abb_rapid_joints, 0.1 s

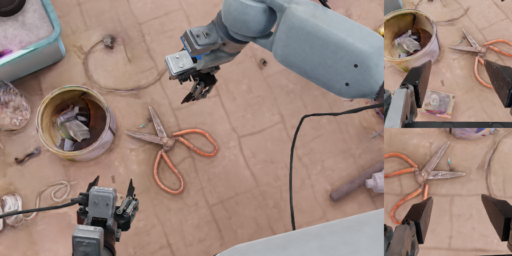R joints -24 67 -32 70 -9 -17 -64, 430 11 129, -10 46 -88, 98 20 0, 58. L joints 114 -61 -21 -125 -14 22 -7, 262 172 202, 69 -22 -69, -32 -95 -2, 60. Camera 116 57 1209, 21 -5 -98, -23 -97 0
T_ROB_R: MoveAbsJ [-24.3,66.8,-32.0,70.3,-8.7,-17.0,-63.8], vmax, fine, tool0;
T_ROB_R: g_MoveTo 58.1;
T_ROB_L: MoveAbsJ [114.0,-60.6,-21.0,-124.9,-14.2,22.2,-6.7], vmax, fine, tool0;
T_ROB_L: g_MoveTo 60.5;

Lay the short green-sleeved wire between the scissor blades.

T_ROB_R: MoveAbsJ [-23.9,66.4,-31.8,70.7,-8.6,-17.2,-64.3], vmax, fine, tool0;
T_ROB_R: g_MoveTo 60.8;
T_ROB_L: g_MoveTo 61.2;
